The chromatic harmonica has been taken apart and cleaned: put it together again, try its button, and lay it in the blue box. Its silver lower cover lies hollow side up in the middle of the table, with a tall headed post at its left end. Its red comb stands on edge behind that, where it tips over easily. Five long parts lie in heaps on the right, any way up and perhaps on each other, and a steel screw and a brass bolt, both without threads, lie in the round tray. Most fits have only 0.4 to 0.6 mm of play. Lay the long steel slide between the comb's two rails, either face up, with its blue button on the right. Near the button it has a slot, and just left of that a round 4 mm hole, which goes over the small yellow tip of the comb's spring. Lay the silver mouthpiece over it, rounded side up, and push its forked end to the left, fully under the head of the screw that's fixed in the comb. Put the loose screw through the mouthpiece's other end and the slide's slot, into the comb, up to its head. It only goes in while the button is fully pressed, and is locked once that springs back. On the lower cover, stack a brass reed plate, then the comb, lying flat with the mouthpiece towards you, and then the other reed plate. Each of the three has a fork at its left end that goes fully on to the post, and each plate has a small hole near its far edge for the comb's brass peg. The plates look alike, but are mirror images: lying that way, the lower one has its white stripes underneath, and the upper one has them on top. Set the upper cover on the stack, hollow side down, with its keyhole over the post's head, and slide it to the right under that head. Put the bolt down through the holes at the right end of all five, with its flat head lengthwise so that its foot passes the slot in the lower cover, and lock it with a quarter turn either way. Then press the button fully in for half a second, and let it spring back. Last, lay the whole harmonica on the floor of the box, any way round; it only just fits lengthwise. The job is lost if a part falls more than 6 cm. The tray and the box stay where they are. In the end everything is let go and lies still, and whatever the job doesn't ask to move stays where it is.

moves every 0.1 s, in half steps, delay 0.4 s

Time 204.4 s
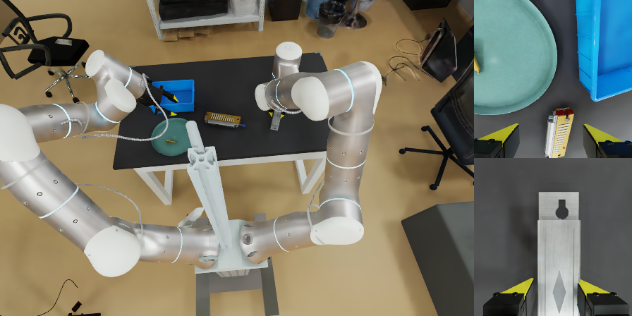C561 R547746447500600500597500474038e556605352 L425720439550585518513472595057e363606326

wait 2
R496498500500486496490 L485520483490498497471
R490496499498472494490 L472540464482496495471
R488498497498478496490 L468538472486494497483
R478496499498478496490 L466540468488494497500
R472494500498472496490 L467546460488496497500
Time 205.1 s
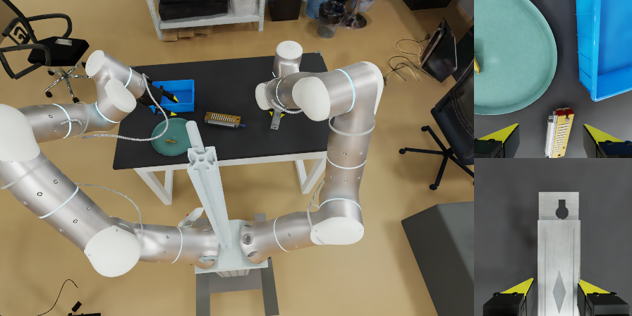C561 R547745448500600500597500476038e556604352 L425720438550585517513473595052e362606326

R468494502498476496490 L467546460488496497500
R462494500498476496490 L465548460488496497500
R456492501498472496490 L463550455488496497500
R456492501498476496490 L465546460490496499500
R446488502496474496490 L465548458484494497500
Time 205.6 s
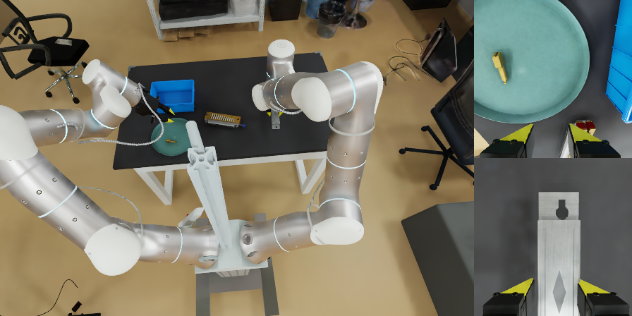C561 R543743447505600499600495498038e556604351 L419730430552585510509483598029e360608325

R436486502494468494490 L465550456480494497500
R446488504498476496490 L470538468484494499500
R442490504498476498490 L483520487492496499500
R436488500496472496490 L496506498
R440488502498476496490
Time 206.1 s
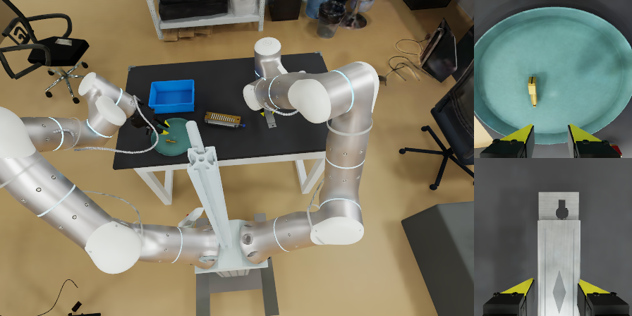C561 R534741447510600497598491520038e554605351 L412740420555584502506493600029e357609325

R434488504496476496490
R430488501494472496490
R433488506496476498490
R432488504496476498490
R428488503494472496490
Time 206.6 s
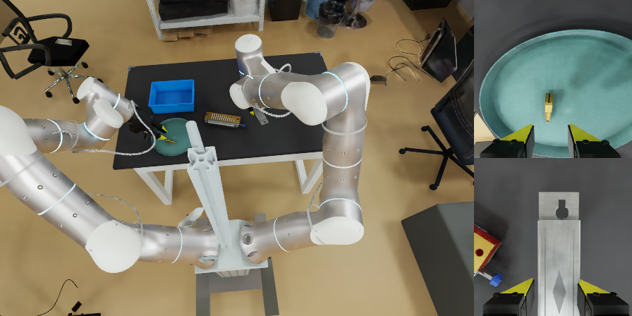C561 R521738448514599497591489541038e551607352 L409744417555583499504499600029e356610326

R434490502496476496490
R428490503496474498490
R428490501494470496490e481524521
R440494504496478498490
R432494502494474498490
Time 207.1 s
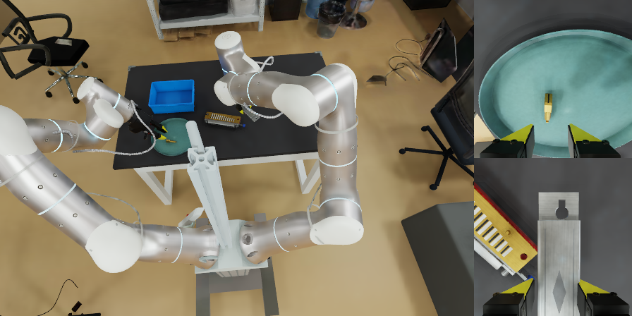C561 R506734448518598496579488560038e546610354 L409744417555583499504499600029e356610326

R430494501490468495490
R444498500494478498490
R444500502494478500490
R446500500490470495490
R440504502490464495490
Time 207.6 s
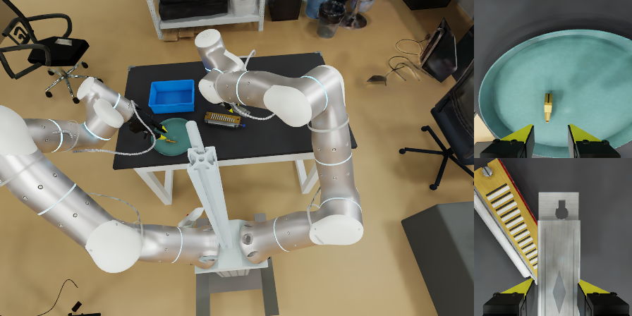C561 R492732449524597495562489578038e541614358 L409744417555583499504499600029e356610326

R440506500490464497490
R458514499488466495490
R470518500486466495490
R482526499492478497490
R488528499498492500490
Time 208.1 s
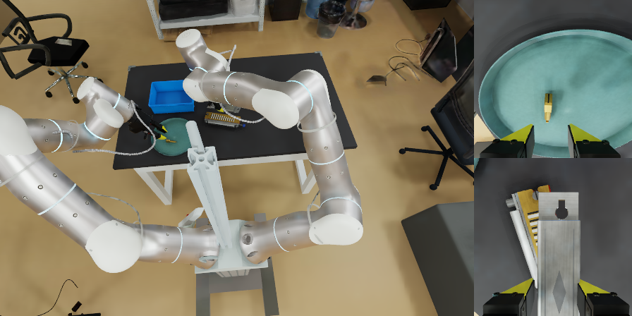C561 R480731449528596495539494592038e535621361 L409744417555583499504499600029e356610326

R496526496
R498520494
R498518494
R498518496
R498520496
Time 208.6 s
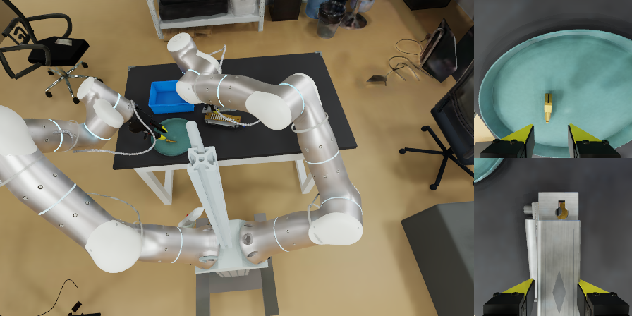C561 R475734450532595495521499598038e531626364 L409744417555583499504499600029e356610326

R500520496
R500520496
R500518496
R500514496
R500508496
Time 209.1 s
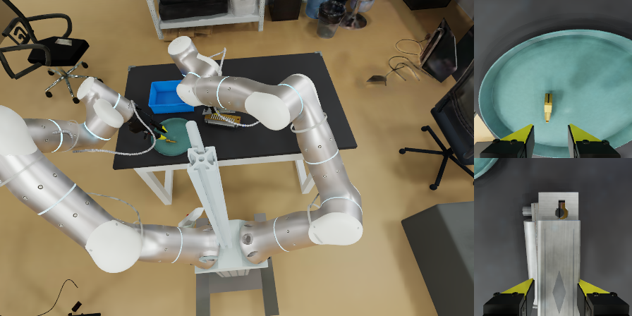C561 R475737450532595495520499598038e531627365 L409744417555583499504499600029e356610326

R500506498
R500506498
R500506498
R500504498
hold
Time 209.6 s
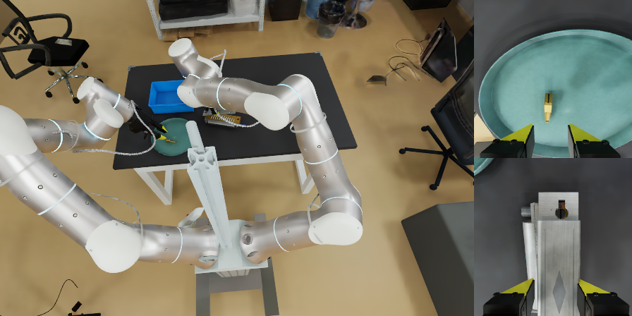C561 R475739450532595494520499598038e530628365 L409744417555583499504499600029e356610326

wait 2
R496500500
R494500500
R494504500
R498504502
R500506502
R500506502
R500506500
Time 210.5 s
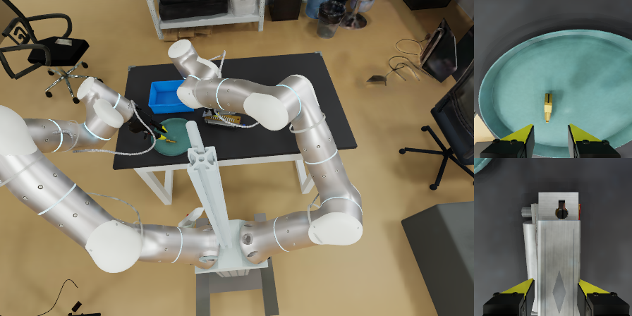C561 R475740449532594494520499598038e530628366 L409744417555583499504499600029e356610326

R500504500
R502502500
R504502500
R506502500
R506502498
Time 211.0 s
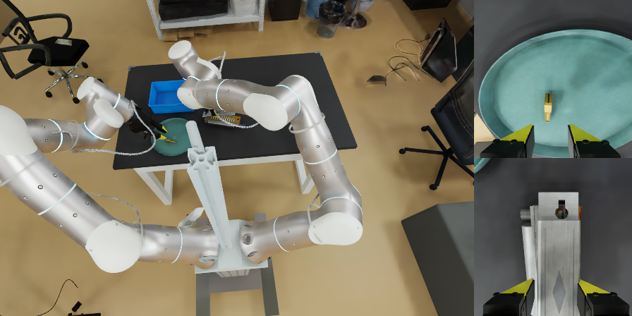C561 R474741450532595494520499598038e530629366 L409744417555583499504499600029e356610326

R508504499
R508504499
R510504497
R510504497500500502490
R510506497501500508490
R510510497501502512490
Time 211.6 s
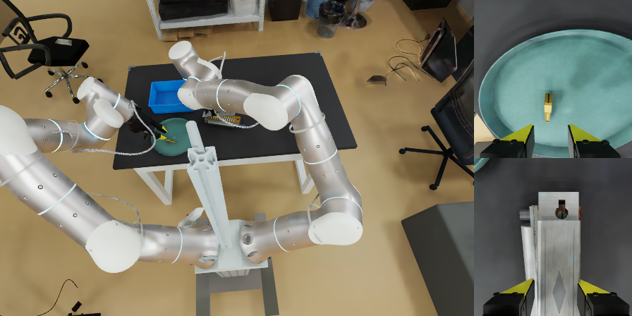C561 R474742450532595495520499598038e530629366 L409744417555583499504499600029e356610326

R512510495501502512490
R514512497501500512490
R514512495501500512490
R514512495499502512490
R514512495499502510490
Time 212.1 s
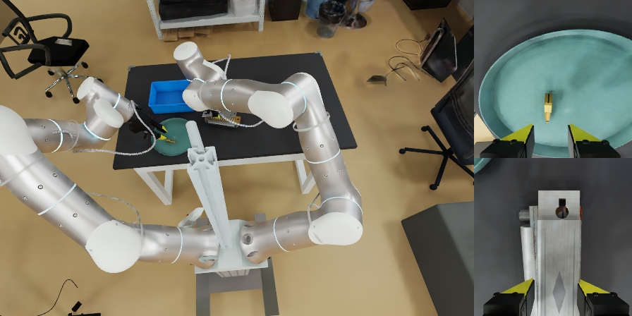C561 R475743450525597496520499598038e534626366 L409744417555583499504499600029e356610326

R512512497499500508490
R510512497500500506490
R510510497500500506490
R510508495
R510506495500500504490
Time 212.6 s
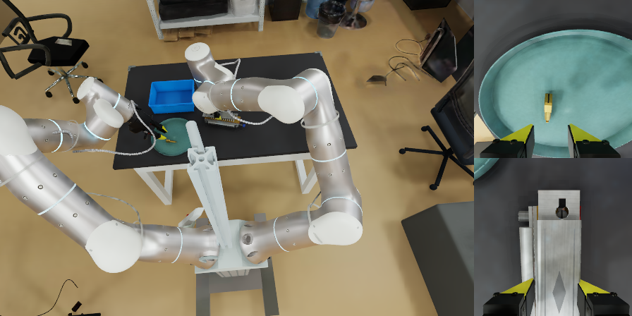C561 R476745450514599498520499598038e540623366 L409744417555583499504499600029e356610326

R506504498
R508502499
R506500500
R504498500
R504498500
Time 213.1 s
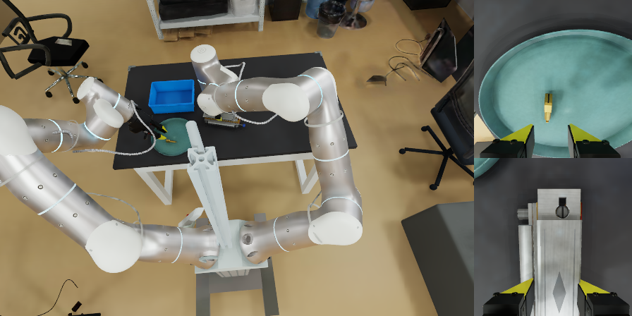C561 R476747449510600499520499598038e542622367 L409744417555583499504499600029e356610326

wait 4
R502502500
R504504498502498504490
R506504498
R508504499500498504490
R506504498
R506504496
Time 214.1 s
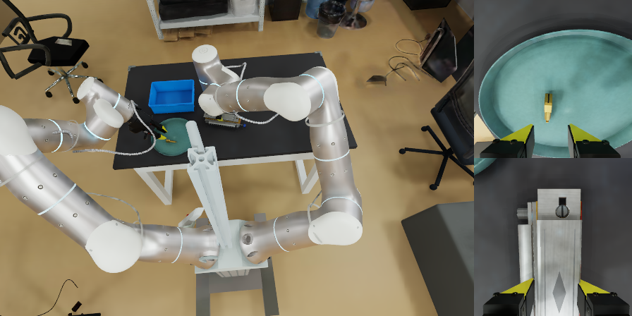C561 R477747449509600499520499598038e543621367 L409744417555583499504499600029e356610326

R504502496
R506502498500500502490
R506502498
R508502499
R504502498
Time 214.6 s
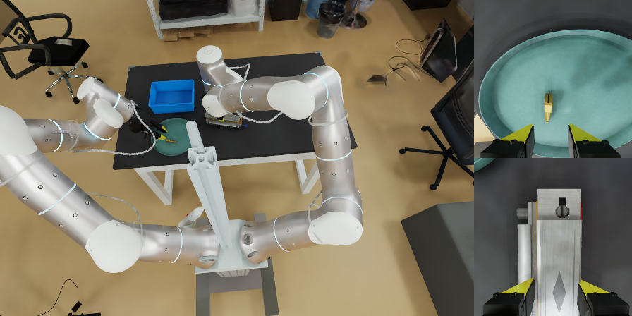C561 R479748449506600499519499598038e546620367 L409744417555583499504499600029e356610326

hold
hold
hold
R500500500500500500514
R500500500500500500510
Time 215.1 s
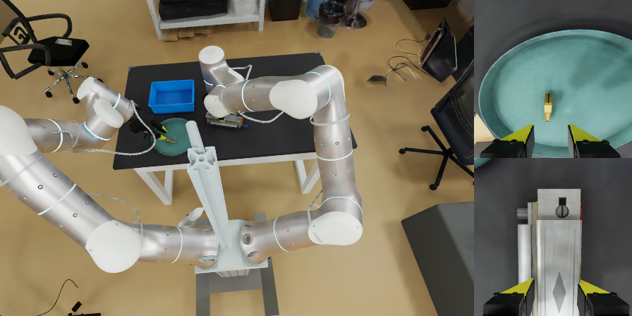C561 R480748448506600499519500598038e547620367 L409744417555583499504499600029e356610326

R500500500500500500508
hold
hold
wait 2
R500496500
hold
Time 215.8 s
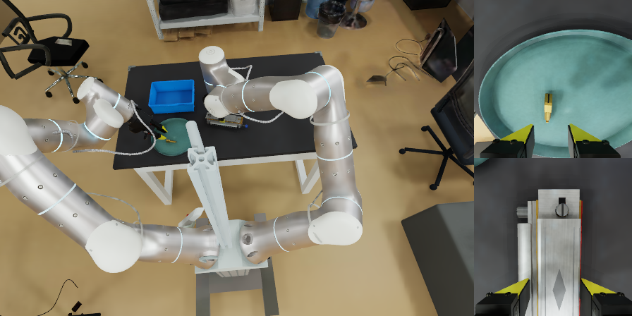C561 R480748448506600499519500598047e547620367 L409744417555583499504499600029e356610326

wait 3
R498500498500500500460
R498500498500500500460
R500500498500500500463
R500500500500500500463
R500500500500500500463
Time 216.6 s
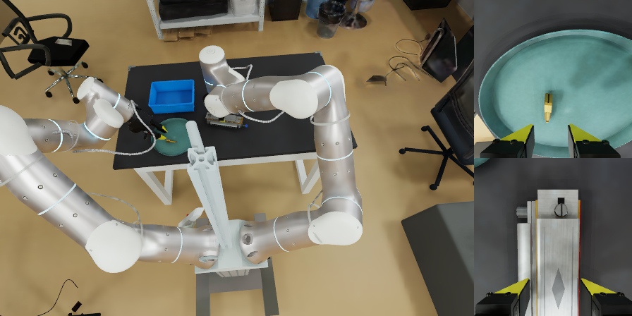C561 R480748448506600499519500598042e547620367 L409744417555583499504499600029e356610326

R500498500
R502498498
hold
R504498500
R504500500
R506500500
R508500501
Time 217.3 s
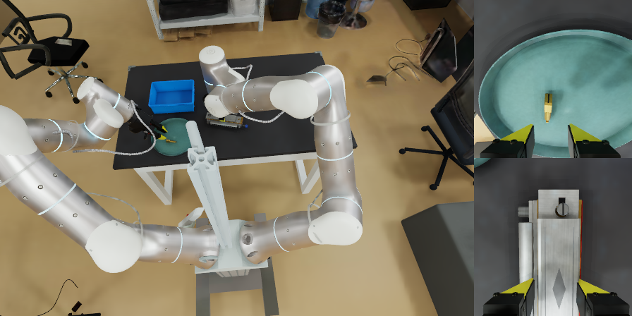C561 R480748448506600499519500598038e547619367 L409744417555583499504499600029e356610326

R510500501
R508500501
R508500501
R504498500
hold
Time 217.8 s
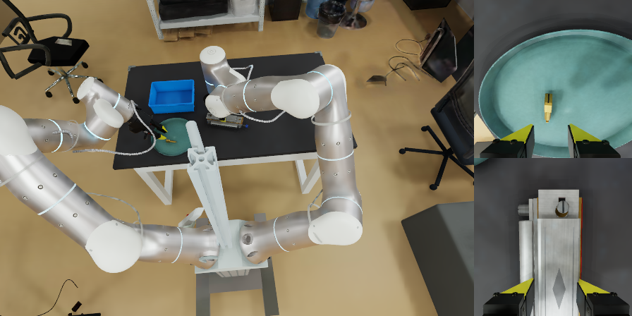C561 R481748448506600499519500598038e548619366 L409744417555583499504499600029e356610326

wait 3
R502500502 L500516500500502504500
R502502502 L500530500500504506500
L502540498497504508500
L502542498495504508500
R502500500500500500519 L504536498498504506500
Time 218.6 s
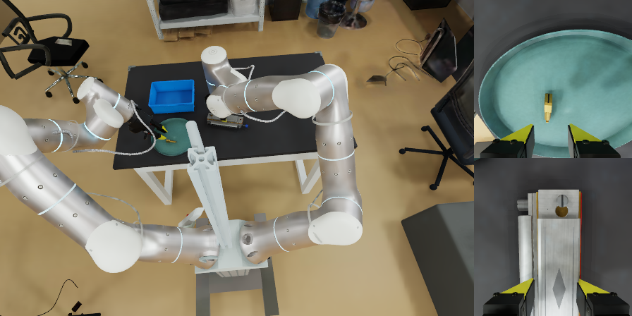C561 R482748447506600499519500598038e549619366 L409744417555584499504498600029e357610327

R502500500500500500519 L502530500
R502470500500500500516 L502522498
R500442498 L502516496
R492448501 L504510496
R494452502505500516500 L504504498498500500471
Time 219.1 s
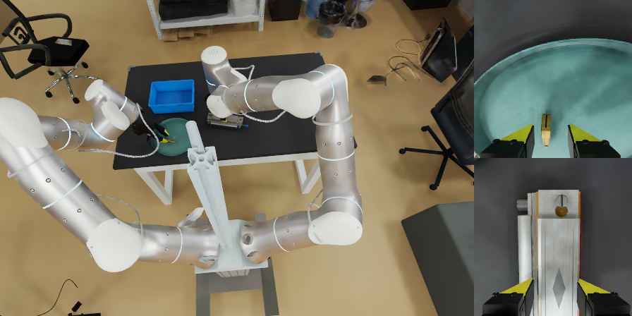C561 R482748448506600499519500598039e549618366 L409751418550586497507500600029e359612333

R509456493504500526500 L504502498498500500471
R539466481504500534475 L502500500500500500484
R556484476506500538475 L500500500500500500492
R575516463502502534485 L500500500500500500492
R583534459500502530500 L500500500500500500492
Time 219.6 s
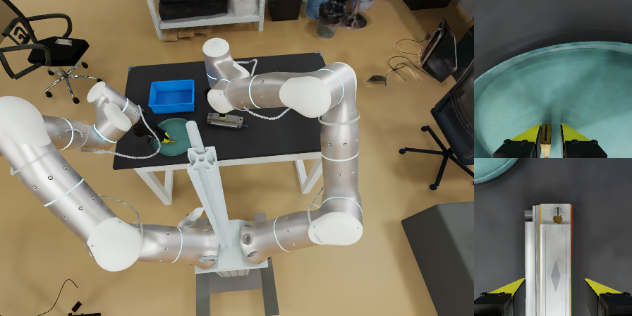C561 R482738448499600502519499598055e555614363 L409754417550587496507500600012e360613335

R566534464499502522500
R564538466499502522500
R560536472502500526500
R562542468498502524500
R560548468498502526500 L500496500
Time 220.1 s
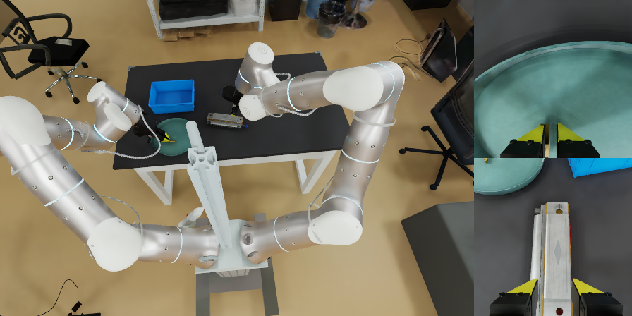C561 R494735444469595508518498598031e581610361 L409754418550587496507500600008e360613335

R548542471502500528500 L500492500
R546542473498502524500 L500490500
R530538478498500526500 L498482502
R517528487502500528500 L496476502
R515528491500502526500 L496474504
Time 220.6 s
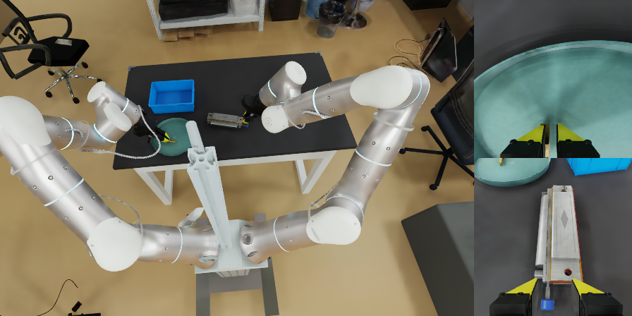C561 R507743440448585511518498598031e601616364 L409754417550587496507501600008e360613335

R506516494499502516500 L496480504
R500504498497502508500 L498482504
R492498499 L498482504
R494498500 L498482504
R496500498 L496482504
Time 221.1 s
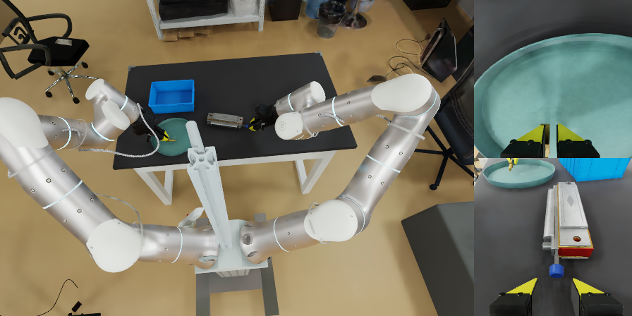C561 R515751436432573513518499598031e620630368 L410751417550587496507501600008e360611332

R496502498 L496484502
L496484504
L498486504
L498488504
L498492502
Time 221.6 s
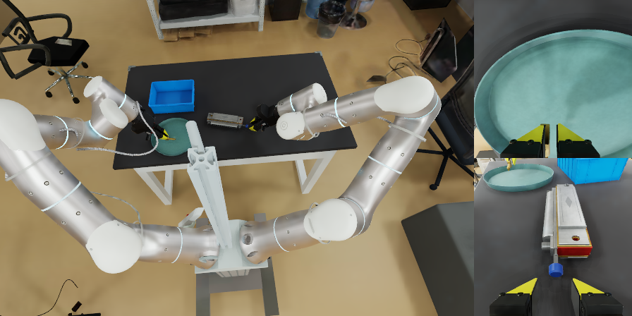C561 R514751436431571513518500598031e622633368 L410747417550587496507501600008e360610330

L498496502
L498498502
hold
hold
hold
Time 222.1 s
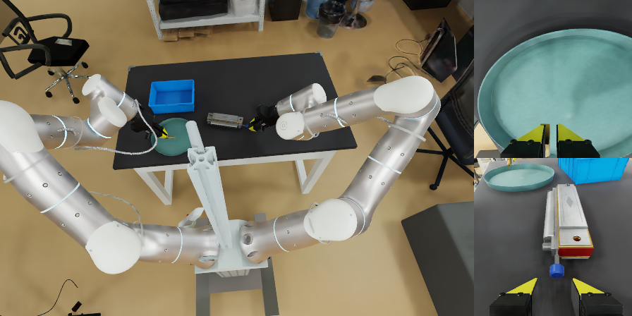C561 R514751436431571512518500598031e622633369 L410745417550587496507501600008e359609329

L498498500518532497492
L498498500536564496492
L500498504542570495492
L500498504542568495492
L500500502540568495492
L500500500540570495492
L502500500540570495492
L500498502540568495492
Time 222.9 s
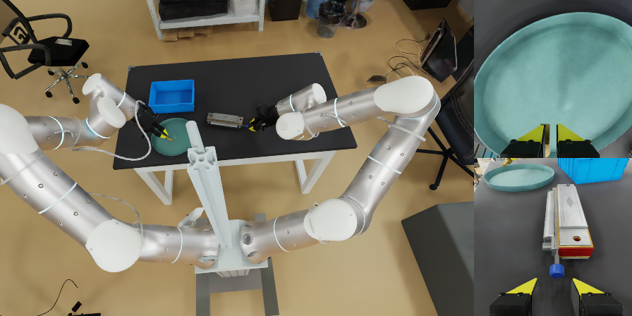C561 R514751436431571512518500598031e622633369 L409745417549587496549476583008e355611328

L500498500540570497492
L500500500540570497492
L502500500540570495492
L500500500540570495492
L512498501529552492492
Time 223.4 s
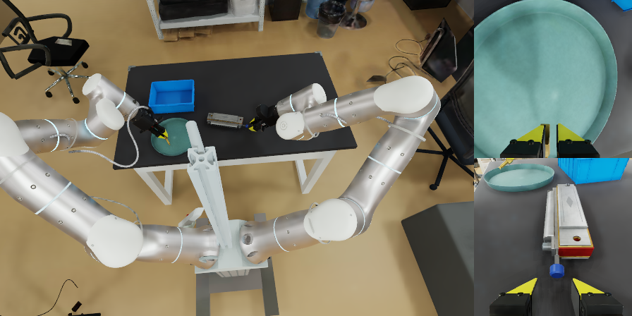C561 R514751436431571512518500598031e622633369 L409745417550587496586452519008e349615326

L524496506517534487492
L547490513515530487492
L563488518515530487492
L549492511509518493492e495518522
L549492513507514492492e496516524
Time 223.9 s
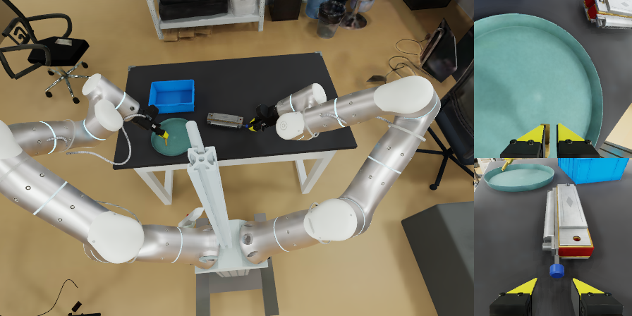C561 R514751436431571512518500598031e622633369 L410744418552586496575453453008e344618326

L559488518511518491492
L571486521513520491492
L579486519511520491492
L577488521510518493492
L579488521510518493492
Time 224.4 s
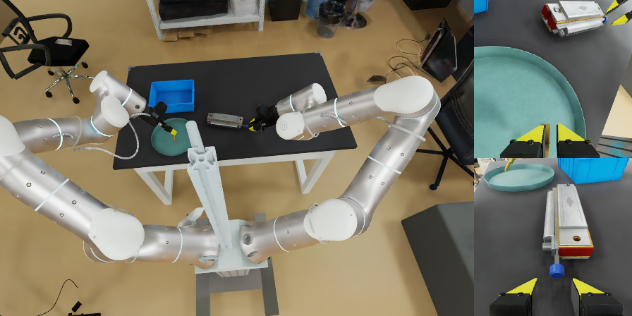C561 R514751436431571512518500598031e622633369 L422741422558582494560453435008e343621330

L555492512506514494492
L555490514506512494492
L563488520509514493492
L577486521510516493492
L555492514506512494492
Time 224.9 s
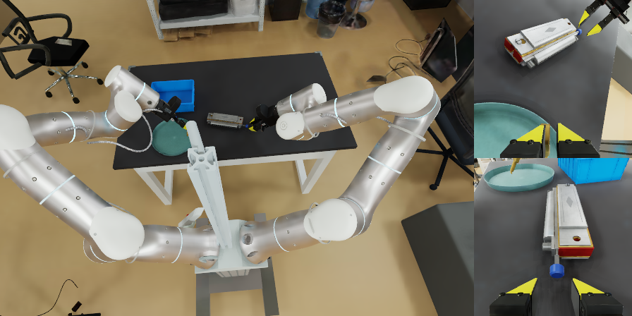C561 R514751436431571512518500598031e622633369 L438738426562578492545457422008e346624338

L555492512506512494492
L565488518510514493492
L579486521513516491492
L559492512506510494492
L555494512506510494492
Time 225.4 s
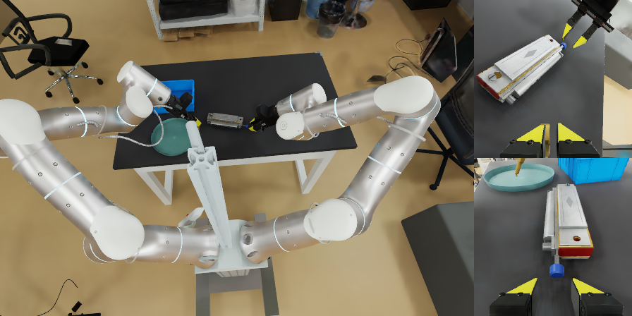C561 R514751436431571512518500598031e622633369 L451735430564576491535461415008e350627345

L563490518510514493492e516528537
L581486521511516491492
L557492514506510494492
L555496514508512495492
L565494518513516491492
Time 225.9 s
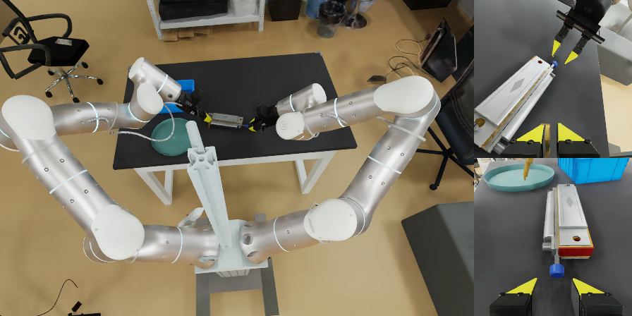C561 R514751436431571512518500598031e622633369 L465733435567574491523467409008e354631352

L581490521513516489492
L555496512507510492492
L555498512510512493492
L563496518515518491492
L567496516513518489492
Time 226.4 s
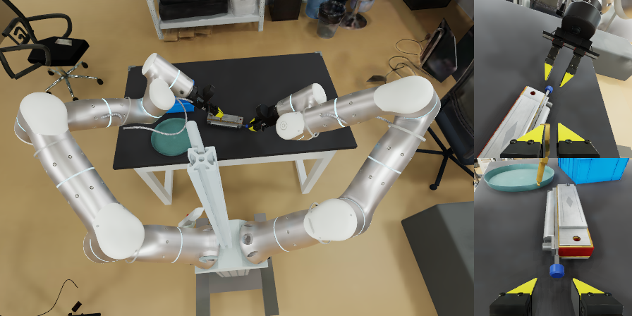C561 R514751436431571512518500598031e622633369 L479730439570570489510475404008e359637360

L561502514515518487492
L549508511517518487492
L541508511513514489492
L530514508513514491492
L520518505513514491493
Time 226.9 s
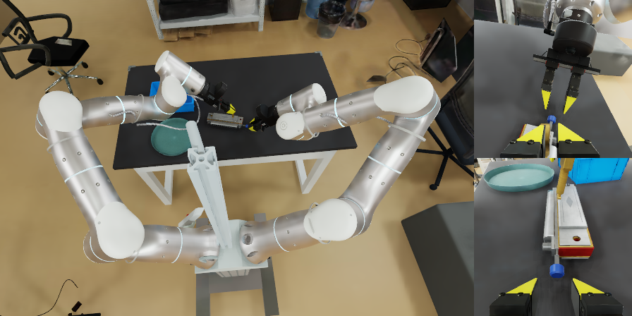C561 R514751436431571512518500598031e622633369 L493728443574566487495487401008e364644368

L512518503509508493493
L506518500
L502514498
L502514496
L502514496
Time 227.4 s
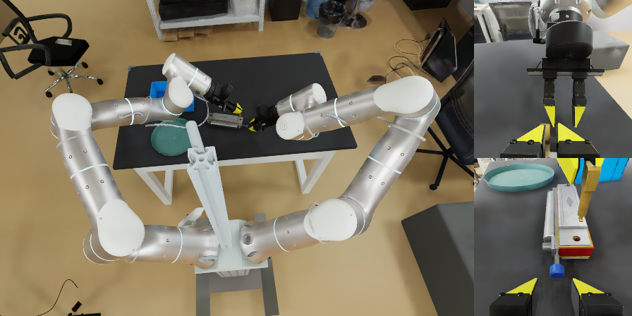C561 R514751436431571512518500598031e622633369 L500731445577562486481501402008e366652373

L502514496
L502514496
L502510496
L502506498
L502504498
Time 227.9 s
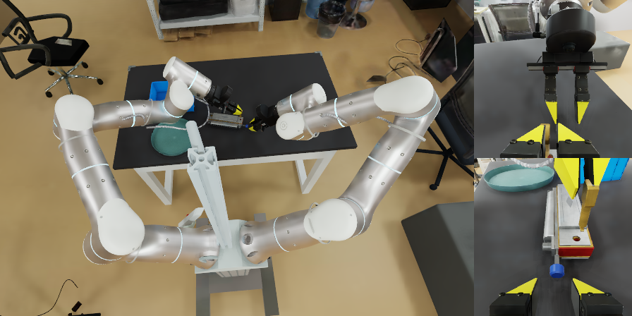C561 R514751436431571512518500598031e622633369 L500734446578562486481502402008e366655374

L500504498
hold
hold
hold
hold
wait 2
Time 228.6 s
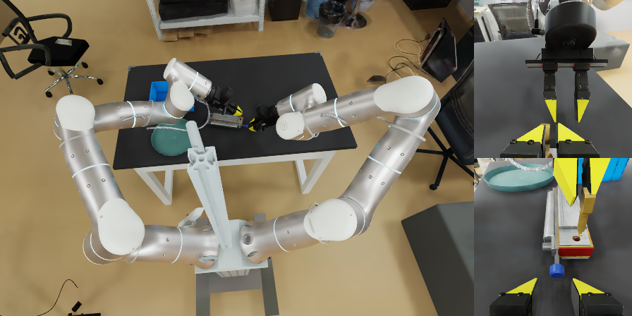C561 R514751436431571512518500598031e622633369 L501735445578561486481502402008e366656374

L502502498496500498493
L500504498494498496493
L498508500
L498508500
L500506498
L502504500
hold
L502502500
